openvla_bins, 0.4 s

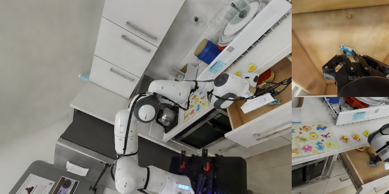R 655 17 749, 91 28 30, -40 52 75, 32. Camera 567, -89 -43 -16

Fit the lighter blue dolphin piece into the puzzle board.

128 129 128 128 128 128 93
